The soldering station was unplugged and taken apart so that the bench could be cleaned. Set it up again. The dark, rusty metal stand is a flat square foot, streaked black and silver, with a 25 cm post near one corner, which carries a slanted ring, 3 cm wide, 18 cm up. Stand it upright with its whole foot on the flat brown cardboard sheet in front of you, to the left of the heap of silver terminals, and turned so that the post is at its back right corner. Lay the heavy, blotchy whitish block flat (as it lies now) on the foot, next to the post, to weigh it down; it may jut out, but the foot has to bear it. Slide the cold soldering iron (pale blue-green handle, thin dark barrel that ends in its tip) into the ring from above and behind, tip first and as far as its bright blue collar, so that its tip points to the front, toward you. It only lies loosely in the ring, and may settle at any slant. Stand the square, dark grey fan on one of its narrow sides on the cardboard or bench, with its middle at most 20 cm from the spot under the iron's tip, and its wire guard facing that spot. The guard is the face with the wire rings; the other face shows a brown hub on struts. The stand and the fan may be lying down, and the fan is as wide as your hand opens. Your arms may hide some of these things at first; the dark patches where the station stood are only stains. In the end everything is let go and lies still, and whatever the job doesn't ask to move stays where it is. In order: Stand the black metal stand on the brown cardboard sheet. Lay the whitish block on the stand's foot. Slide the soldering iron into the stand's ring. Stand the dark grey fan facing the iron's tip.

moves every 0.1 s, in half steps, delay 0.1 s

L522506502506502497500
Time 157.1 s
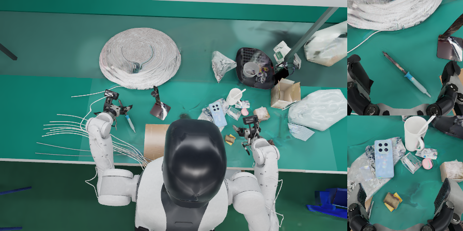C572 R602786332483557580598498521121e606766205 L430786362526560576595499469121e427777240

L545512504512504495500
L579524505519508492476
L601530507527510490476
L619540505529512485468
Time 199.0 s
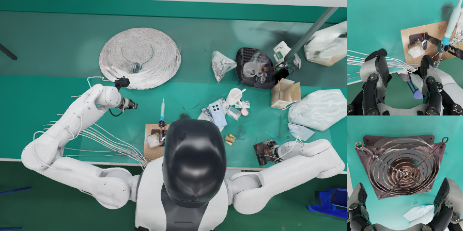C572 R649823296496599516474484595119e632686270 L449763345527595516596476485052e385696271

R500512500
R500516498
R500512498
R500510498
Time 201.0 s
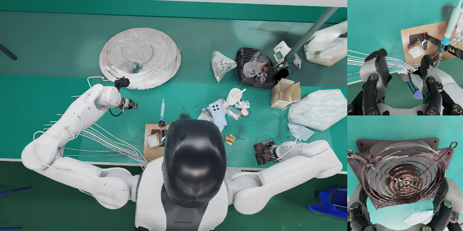C572 R649828297496599516474484595116e633691271 L449763345527595516596476485052e385696271

R490504525502500502495e500506502
R488500527494500499495e493502515
R485494533488500497500e484498527
R483490538479500494495e476496542
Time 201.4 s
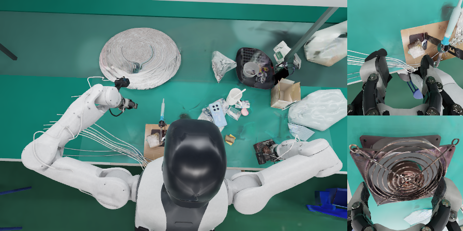C572 R650826297498599510475489596111e632689272 L449763345527595516596476485052e385696271

R482486544473498492500e467498553
R477482552469494493495e456504568
R469482563467492491500e447510581
R466482571465492491495
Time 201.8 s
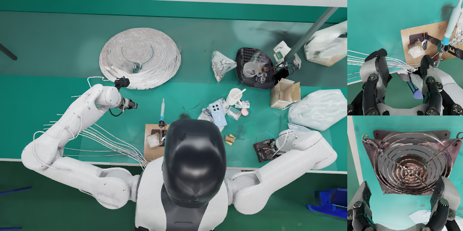C572 R651823296503600494477507597106e628688278 L449763345527595516596476485052e385696271

R500500500500500500500
R500500500500500500500
R508504429472514497500
R493496515494498499500
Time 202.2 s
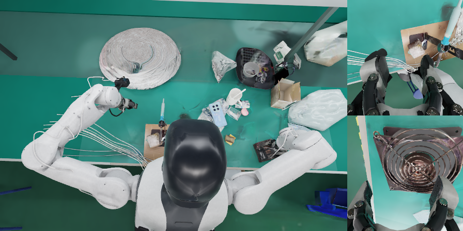C572 R652821295505598483479518596103e628688278 L449763345527595516596476485052e385696271

hold
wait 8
L502500500495494490500
L502500500490488481500
L500500502485480467500
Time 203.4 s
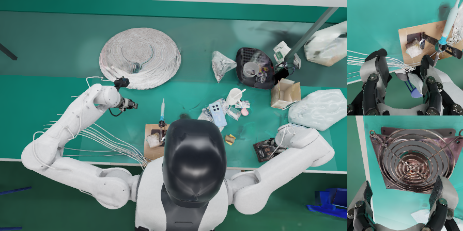C572 R651821296505598481479519596103e626688280 L450763345531594514595471489052e385696270

L500500502480474456500
L496502502476470452500
L496502502476468452500
L496502502476470454500
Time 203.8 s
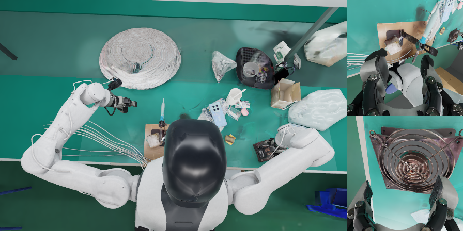C572 R651821296505598481479519596103e626688280 L451762345558581509580442512053e383700267

L494504501476472456500
L494508501483478467500
L494508501488484479500
L498504500493492491500
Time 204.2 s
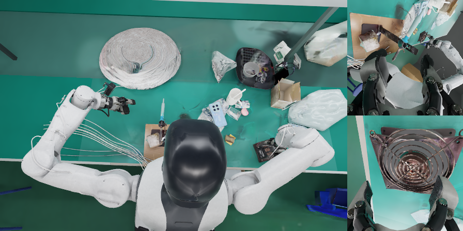C572 R651821296505598481479519596103e626688280 L450762346576564510559426532053e381704264

L498504500
hold
hold
R498504500508500503508
R496506502516498505508
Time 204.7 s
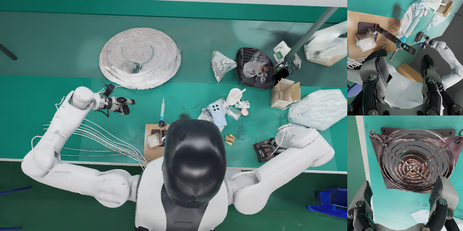C572 R651821296505598483479518596104e627688280 L450762346578561511554424536053e381704263

R492508501525498506516
R488510503529498507511
R488514501527500510507
R490516501527500510500
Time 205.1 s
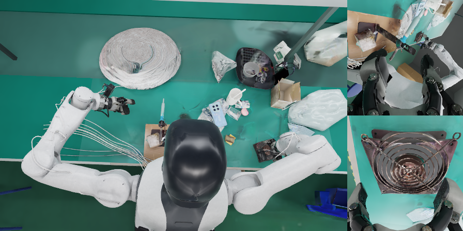C572 R650823297501600500476500597119e630687273 L450762346578562511554424536053e381704263

R494514501523500508500
R494512499516500505500
R496506502510500503500
R496502500
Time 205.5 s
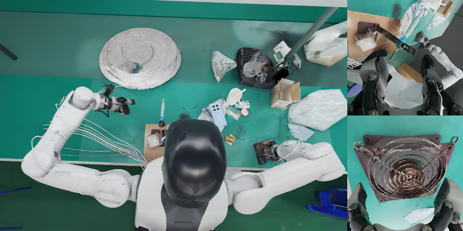C572 R649826297497599514475485596120e634689268 L450762346578562511554424536053e381704263

hold
hold
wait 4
R500504500
R500506500
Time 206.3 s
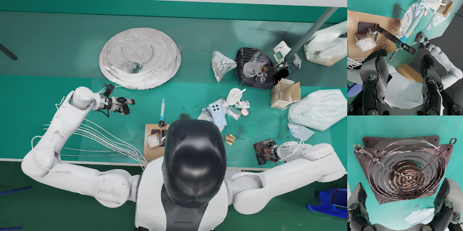C572 R649826297496599516476484596120e634689267 L450762346578562511554424536053e381704263

R500508500
R500510500
R500510498
R500510498
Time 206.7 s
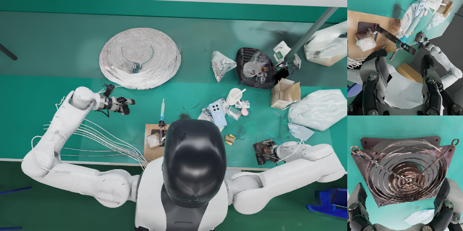C572 R649827297496599516476483596120e635691267 L450762346578562511554424536053e381704263

R500510498
R500508498
R500500500
R500500500
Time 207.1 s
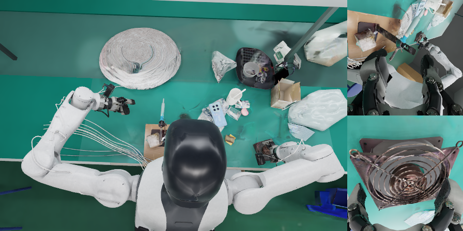C572 R649828297496599516475484596122e635692267 L450762346578562511554424536053e381704263

R500498500
R500496498
hold
hold
hold
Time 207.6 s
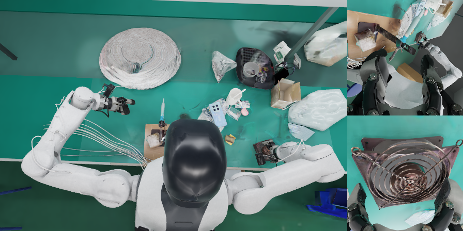C572 R649828297496599516476484596121e635691267 L450762346578562511554424536053e381704263

hold
R498500502
R497502506
R495504509502500500493
R497506508502500500493
R496508504500500500493
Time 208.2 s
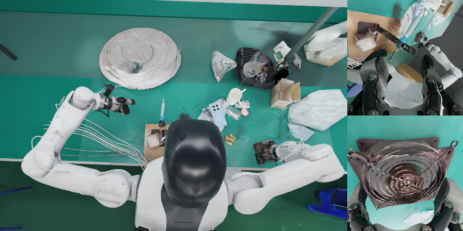C572 R649828298496599516475483595118e635691267 L450762346578562511554424536053e381704263

R498506504
R496504504500500500494
R496498502502500500494
R496494502498500500490
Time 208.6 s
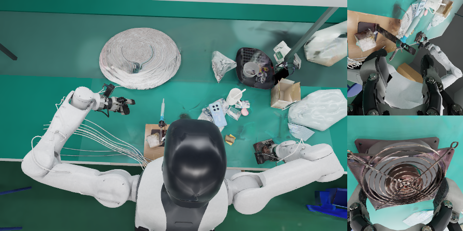C572 R649828298496599516475484595116e635692268 L450762346578562511554424536053e381704263

R495498509494500499495
R495494510492500497495
R495494512490500497495
R495492512488498497494
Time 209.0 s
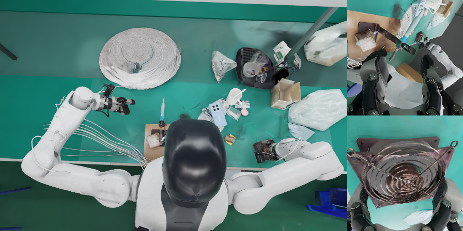C572 R649827299498599510476490596114e634690269 L450762346578562511554424536053e381704263

R495488514488498497504
R493486515488500497490
R495486516486500495495
R496488518484498495500
